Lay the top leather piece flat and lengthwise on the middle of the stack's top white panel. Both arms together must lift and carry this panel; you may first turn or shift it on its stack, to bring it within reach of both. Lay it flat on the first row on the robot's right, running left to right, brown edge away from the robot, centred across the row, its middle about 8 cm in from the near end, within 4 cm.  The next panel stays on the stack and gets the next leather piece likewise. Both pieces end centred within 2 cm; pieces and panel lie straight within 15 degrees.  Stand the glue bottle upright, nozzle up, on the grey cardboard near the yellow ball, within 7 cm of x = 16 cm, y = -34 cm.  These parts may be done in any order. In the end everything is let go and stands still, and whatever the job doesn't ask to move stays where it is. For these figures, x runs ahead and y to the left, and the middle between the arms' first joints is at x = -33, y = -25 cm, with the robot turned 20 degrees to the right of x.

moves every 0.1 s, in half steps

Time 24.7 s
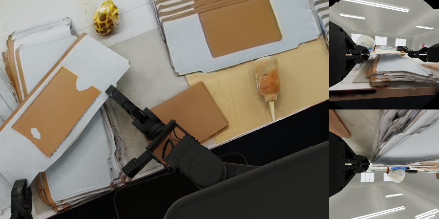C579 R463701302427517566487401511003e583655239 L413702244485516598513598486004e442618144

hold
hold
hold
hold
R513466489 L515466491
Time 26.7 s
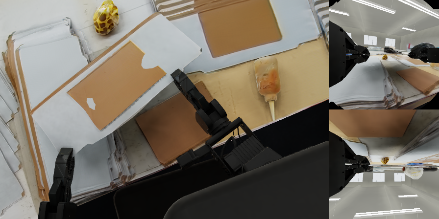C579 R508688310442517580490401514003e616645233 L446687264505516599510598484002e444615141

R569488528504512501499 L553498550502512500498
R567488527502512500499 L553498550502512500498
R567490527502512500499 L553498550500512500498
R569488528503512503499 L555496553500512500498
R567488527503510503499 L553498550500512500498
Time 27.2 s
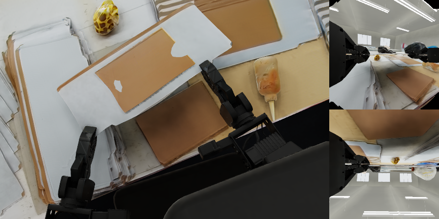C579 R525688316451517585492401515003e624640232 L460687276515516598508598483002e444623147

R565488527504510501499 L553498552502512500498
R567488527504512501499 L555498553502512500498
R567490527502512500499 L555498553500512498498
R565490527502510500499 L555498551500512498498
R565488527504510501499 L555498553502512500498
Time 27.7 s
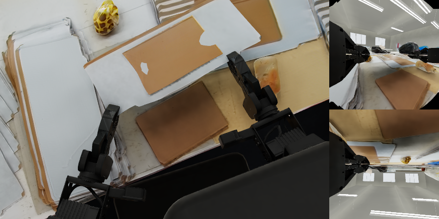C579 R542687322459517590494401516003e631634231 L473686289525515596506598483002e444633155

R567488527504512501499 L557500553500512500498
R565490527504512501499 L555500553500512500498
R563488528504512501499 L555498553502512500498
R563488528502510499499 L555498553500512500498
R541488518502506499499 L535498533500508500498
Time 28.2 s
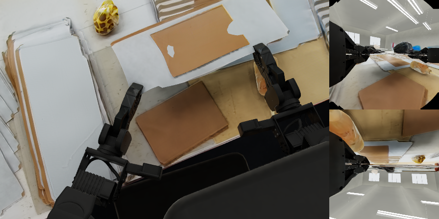C579 R557688327468518593495402517003e635630231 L486687301533516593505598482002e446641165

R539488518504506501499 L535498533502508500498
R552494521504510501499 L545504542500510500498
R563490528504510499499 L555502553500512500498
R538490520504506501499 L535500533500508500498
R538496520502506500499 L535506532500506500498
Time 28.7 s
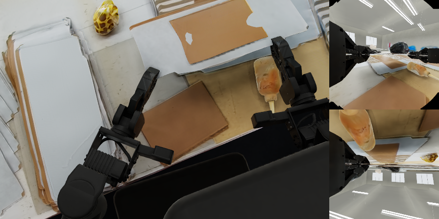C579 R569688332474517595496401517003e638626231 L496687311540515590504598482002e449647176

R552504523500508500499 L547514536498508500498
R559502527502508499499 L555514545498508500498
R557512529502506499499 L554524540495506503498
R555524528500504498499 L553536536489506503498
R545520526 L543534527489504503498
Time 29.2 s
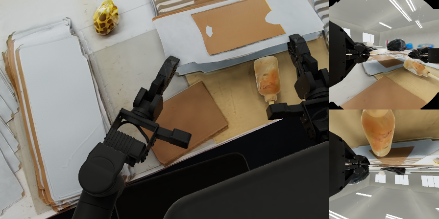C579 R583694337480520596496402520003e639624232 L509692320545520587502597477002e455652187

R535518525502500499498 L533536523486502505498
R529518524500500498498 L529542516482500506498
R523514522 L524538512484500506498
R517508521e492510500 L518532511486500505497e496502526
R513508514500502500498 L515526506490500506500e486500523
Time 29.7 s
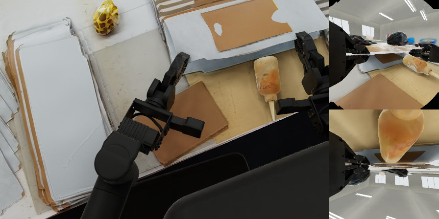C579 R590700341480521596495402520003e639625234 L515699324543531584499594466006e458654193

R506510508 L510524500493502504495
R503512505 L505524497493502502494
R501514504 L503524495496502501494
R501512502 L503522495
R501512502 L503520497496502501493
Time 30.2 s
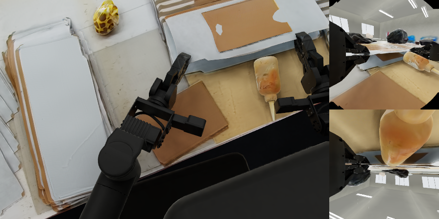C579 R590702342480521596495402520003e637627234 L516703325543534584498593464008e457654195

R502514500498500500499 L503520497e484498513
R502516500 L505520497e482498514
R502516499 L503516495498502501492
R500512498 L503510495
R501510496 L501506496
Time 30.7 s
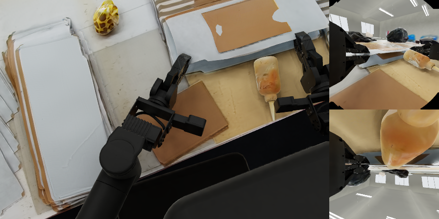C579 R591703343480520596495402520002e637628234 L516705325543535583497593462010e455654198

R501510496 L501506496
R501508496 L501506496
R501508496 L501506496
R501508496 L501506496
R501508496 L501504496
R501508496 L501504496
R501508496 L501502496
R500508498 L500502498
R500508498
R500508498
R501508496
R501506488 L500500490
R501506480 L500500482
R500510484490500500514 L501500488500502508514
R500512492484500498510 L500496500502506517500
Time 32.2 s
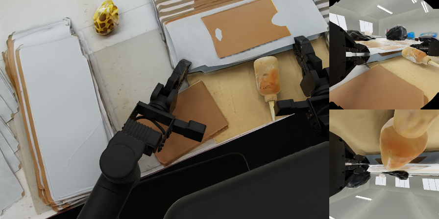C579 R591706340480526594494403526007e638626234 L517708321544539581492591460016e454653196

R500502500486500499507 L500490508506506518496
R498494508490500500500 L498480518510506519492
R500492500484500496510 L496484507499504514504e478496513
R502490492477500494510 L492486498489500510506e477494509
R501484480481500495512 L484484484495500505509
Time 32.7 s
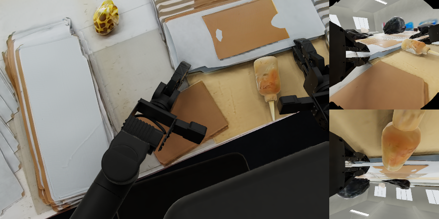C579 R591707338482543588491410543019e642620236 L516708319541548577478587457020e450652196

R504484468488498497508 L482478475504500499506
R505486454494498500505 L472482462
R510482453 L471476460
R502458459504496501500 L476472473496492493500
R496438468508494502500 L485474486486490488500
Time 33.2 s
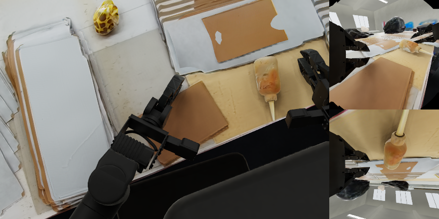C579 R593703328481547586490412546025e647611235 L511706309542550576479587455024e444649188

R490426473509492504500 L491472494484488488500
R493450480505494503500 L489476501492490492500
R481464468508492502500 L492478498492490490500
R468464453510490502500 L489478493488490489500
R461464443509490504500 L489474493485488486500
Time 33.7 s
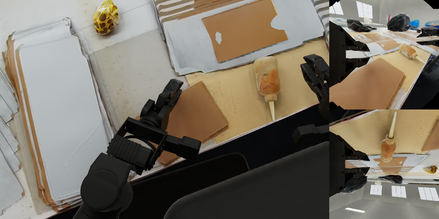C579 R588690318474540588489408538025e651601235 L510703304541558571492580440024e445649184

R474474463505494503500e502492482 L490478500492490492500
R471488460505494503500e499506473 L489478501492490492500
R463492451507494504500 L491478494488490489500
R455496441507492506500 L489472495487488486500
R466494463507494504500 L490480500492490492500
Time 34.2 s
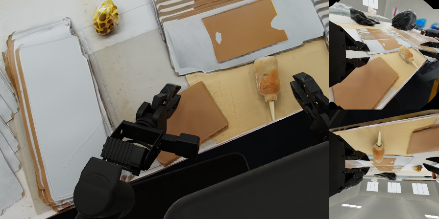C579 R580688306467535588489406533025e650603229 L509700300542563566502571430024e446648181

R466496463507496504500 L489480501492490492500
R458492454509494504500 L489480495486488488500
R452496443507494506500 L488476497485488486500
R468496463505496503500 L491480502492490492500
R468496463507496504500 L489484503492490492500
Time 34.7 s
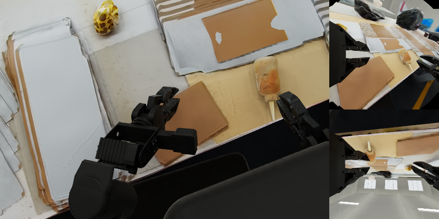C579 R571688295462530587489405528025e648608222 L508698297543568560513561422024e448648179

R460492455509494504500 L492486498486488488500
R454496443507492504500 L488484499484486488500
R468494463505494503500 L493484504492490492500
R468496463507496504500 L490488506492490492505
R458492454509494504500 L491494502486490488505
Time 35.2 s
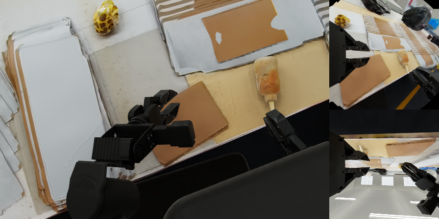C579 R561688283456524586490403522025e644612215 L507697294545572553523548415026e451649179

R454496443507494504500 L491492504484488488500
R468494463507496504500 L490492508492490492500
R468500463507496504500 L493492513492490492505
R460502455509492504500 L491500510486488490505
R452506445507492506500 L491500512486486488500
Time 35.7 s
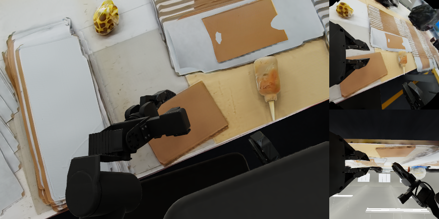C579 R552689270450518585491402516025e639618208 L507698292548575546533533412032e455651180

R468502463505496503500 L491500512492490492500
R469512468507496504500 L492506515490490491506
R464522462511496505500 L492510515486488490506e497508528
R458530454509496506500 L492512516484486490505e494508532
R470520470507496506500 L492506515491492494500
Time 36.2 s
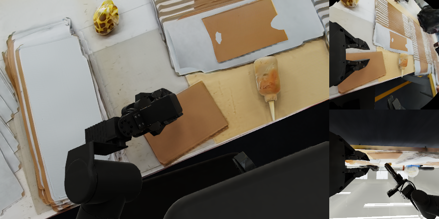C579 R543694259446512583494401510025e630625202 L507701293551576540542518411039e456652185

R475528475507498504500 L496508516490492491507
R471540474509498504500 L496514516486488490507
R465550467509498506500 L493516521484486490505
R476534482507498504500 L494510517490490491500e489502526
R479534493505498503510 L492512516495492495505e480500522
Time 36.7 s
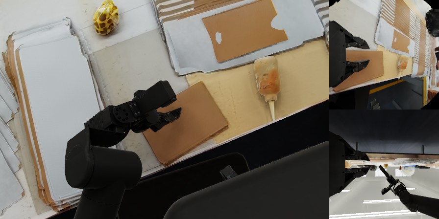C579 R537705251444506582497400505026e620633198 L507706294555576534549503413045e458653190

R482534500507498504510 L490518514494494499505
R481534501507498504507 L495520511495494497500
R483526502505498503500 L497514514495494497500
R487520503505500503500 L495510513497494497500
R489514503 L494504515499494498500e484498515
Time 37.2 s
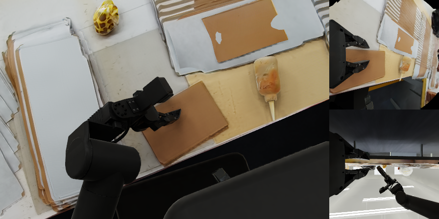C579 R534713250442502582499400502033e611639200 L508711294557576530551496414049e457654192

R491512504 L493504513e480498514
R495504505 L491500512
R497496505 L497502512
R499494506 L495506511
R499494506 L495508511
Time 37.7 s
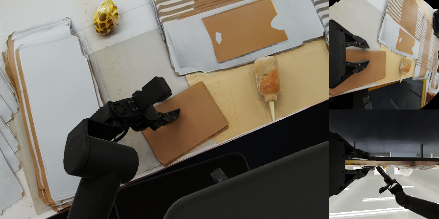C579 R533715250443502582499400501033e609640200 L507712294557577530551496414049e455653193

R499494506 L495508511e485498509
R499494506 L495510511e483498510
R499496504 L492508506
R499496504 L490506506
L490506506
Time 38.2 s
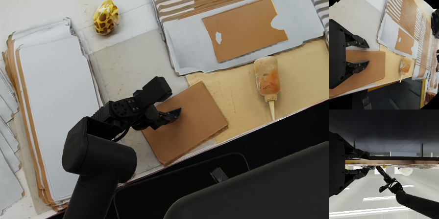C579 R533714251443501582499400501033e609641200 L508713295558576531551496414051e452653194

L490506506
L490506506
L490506506
L490506506
L490506506
L490506506
L490506506
L490506506
L490506506
L490506506
L493500504
L493494502
L501496488
L512498476
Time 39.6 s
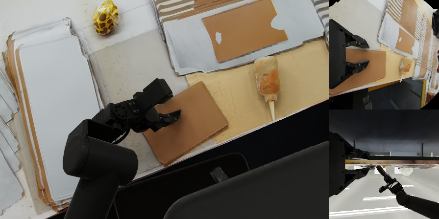C579 R533714251443501582500400500033e609641200 L508713293557576531552497414051e452653193

L520498470
L520498468
L517498471e495494478
L514498477e494496484
L510498484
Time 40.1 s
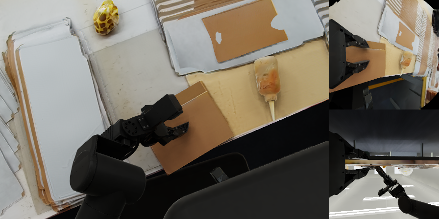C579 R533714251443501582500400501033e609641200 L513713285557576531552496414051e452652187

L506498493
L503498495
L503498497
L503498495
L503498495
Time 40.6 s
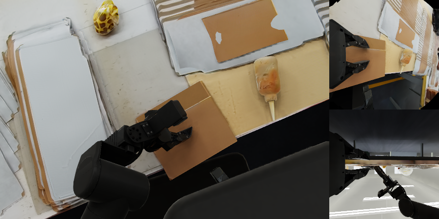C579 R533714251443501582500400501033e609641200 L515713282557576531552496414051e453651184

L503498495
L503498497
L500498500
L497498503
L494498507
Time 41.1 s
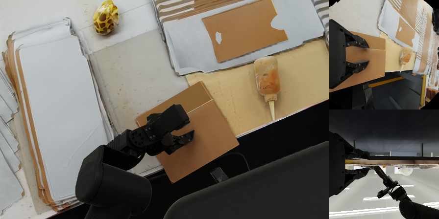C579 R533714251443501582500400501033e609641200 L516713280557576531551496414051e453651183

L494498507
L494498507
L496498507
L497498505
L497498503
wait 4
R491500510500498500500 L497488505
R482500522 L494478509
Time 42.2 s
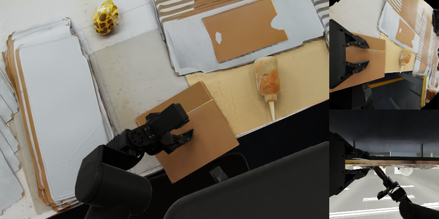C579 R533714251442501582499400501033e609641200 L516712281556576532553497415051e453651183

R479498526 L483456502
R481498520 L473440493
R481498518 L467432490
R487498511 L482456491500498498500
R487498511 L467474482500494498500
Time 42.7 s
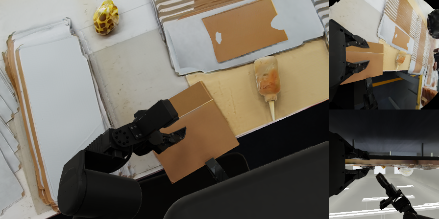C579 R529714257442501582499400500033e608642203 L509699280556576533554497416051e448649181

R484500513 L450482469500492500500
R481498518 L436480466500490500500
R487498511 L461486476500494498500
R493498502501498502467 L459492475500492500500
R497498497500498502467 L448492468502490500500
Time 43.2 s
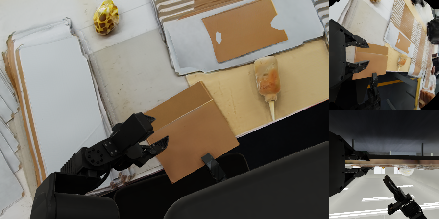C579 R527714260442500581499400500025e607643204 L499695274554575537559497419051e445644171

R497498497500500502476 L435492461502488500500
R497500497500500500495 L456498470500492500500
R499500498e502504509 L455496472500492500500
R499500498e504504509 L446492468500490498500
L431494462500486500500
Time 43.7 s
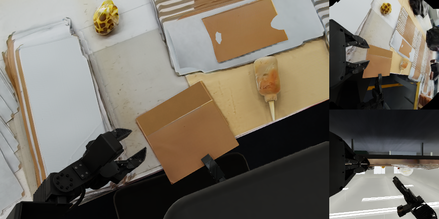C579 R526714260442500581500400500002e608643205 L483693266551574543567498425051e446634156

L453496472500490500500
R500472500498496500499 L455494472500492500500
R500442500495492497499 L446490470502490499500
R501426494495490497499 L433492463500486500500
R502448492496494499499 L454500470498490500500
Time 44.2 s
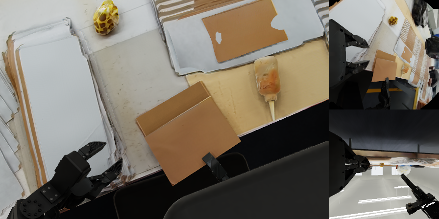C579 R526705260438504578497400502002e617639206 L471690260547574549573499431051e450626146

R488464507496488499499 L455498472500492500500
R471468524495480497499 L446492470500490498500
R464460536497478495499 L433492463500488500500
R475468527500486498499 L453496474500492500500
R470480528500484500499 L453496474500492500500
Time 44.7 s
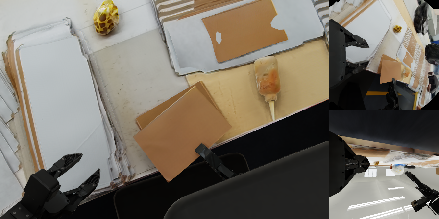C579 R519697265427509568493400506002e626635215 L458688253543573554578500438051e456620140

R461492533497478497499 L446490470500490498500
R455486547499476498499 L433490465500486498500
R471486534500486498499 L452494476500490500500
R468488531500486498499 L452496476500492500500e495476488
R456492528499480498499 L445490472500490498500e493474488
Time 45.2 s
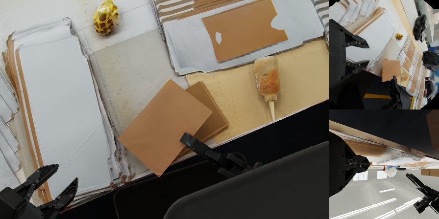C579 R509696272416513553489401507002e629636226 L445685247539571558584499445051e459616137

R449486541500476498499 L429492464500488502500
R466490529500484500499 L454492476500492500500
R464490528502486500499 L454492476500490500500
R451496521499480498499 L445488474502490499500e496482493
R441492529500476498499 L432488467500488498500e490480491
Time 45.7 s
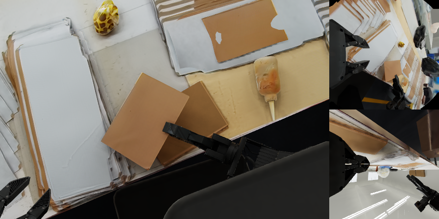C579 R499695277409515539486401506002e627637237 L433683242535570562588499452051e459613135

R459490523502484500499 L451494475500492500500
R455492522502484499499 L482498489
R439498514499476498499
R435490523500476500499 Le489486495
R433492522502476499499 Le487482495
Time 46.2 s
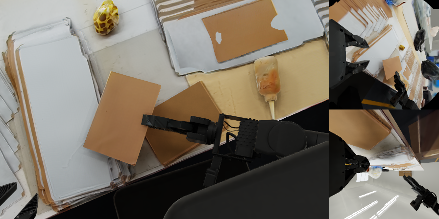C579 R486694281404517520483401503002e620641249 L426682239532570564590500456051e458610134

R427494519500474498499 L501502496
R431492520500476500499
R431492522502476500499
R427494519500474498499
R431492520502476499499
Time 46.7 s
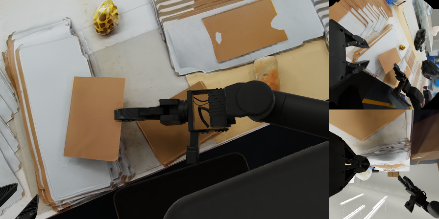C579 R467694284402519495481402499002e601643265 L426682239532570564589499455051e457609134

R431494522502476499499 Le488486497
R431500520500474498499 Le486486497
R435496523502476499499
R460496519502488499499
R471504516500490500499
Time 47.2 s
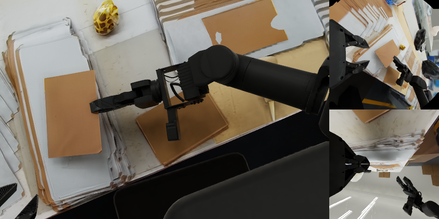C579 R454694287405521479480402495002e582640277 L426682239532570564589500455051e455608134

R473512510500488500499
R468508515502488499499
R476506513500490498499
R481506512500494500499
R485504511502494500499
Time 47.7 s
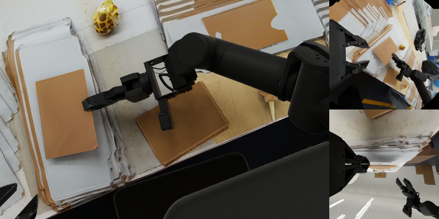C579 R448697289407521470480402494002e566635281 L426682239532570564589500455051e455607134

R486504507
R487502509502496499499
R488502507500496500499 Le492490498
R487500509500496500499 Le490490498
R490500508
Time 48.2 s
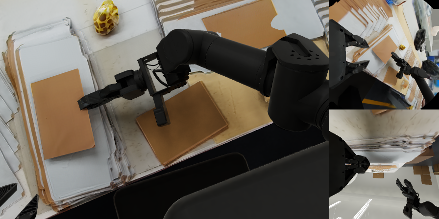C579 R445698289408522466479402494002e555631282 L426682239532570564589500455051e454606133

R497502505
R499502504
hold
R499498506
R499498506
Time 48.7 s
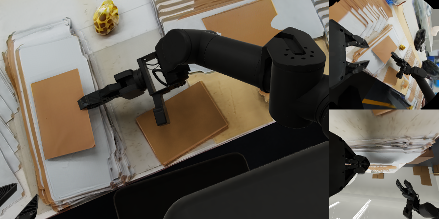C579 R445699290409523466479403493002e554630283 L426682239532570564589500455051e454606133

R497498505
R497498503
hold
hold
hold
